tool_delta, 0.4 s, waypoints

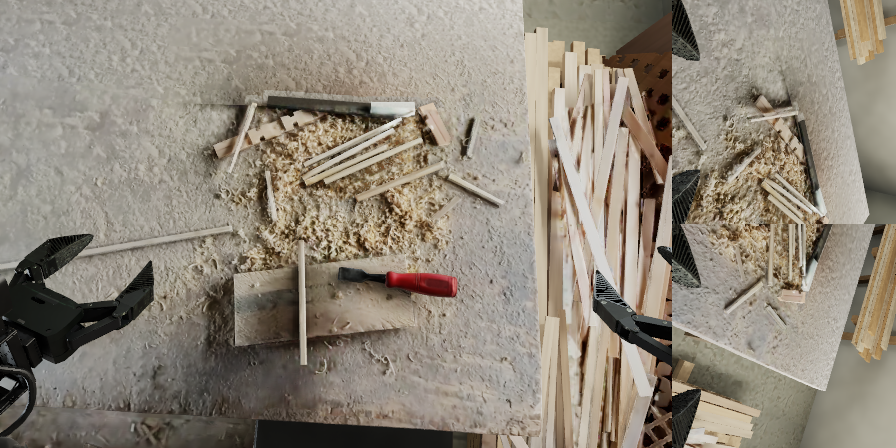R 367 568 74, -22 61 76, 93 -9 35, 83. L -289 570 92, 30 64 71, 92 1 -39, 87. Camera 761, -1 98 21, 100 2 0

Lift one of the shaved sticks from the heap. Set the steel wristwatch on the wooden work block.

R515472557515493467486 L453463483496486506491
